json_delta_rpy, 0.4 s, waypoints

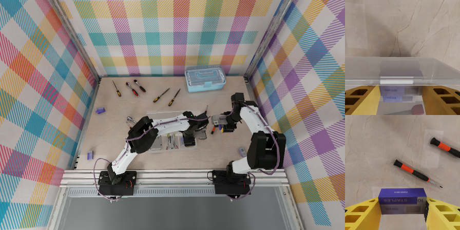R 266 -279 103, 11 23 -97, 99 6 13, 50. L 207 -86 35, -1 -5 -100, -100 -10 2, 49. Camera -162 6 950, 51 0 -86, 0 -100 -1

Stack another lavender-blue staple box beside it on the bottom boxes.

{"right": {"position": {"x": 0.6, "y": -0.5, "z": 0.6}, "rotation": {"roll": 0.1, "pitch": -0.2, "yaw": -0.8}, "grip": 0.41}, "left": {"position": {"x": 1.1, "y": -3.8, "z": 2.0}, "rotation": {"roll": -0.9, "pitch": -0.3, "yaw": -0.5}, "grip": 0.41}}
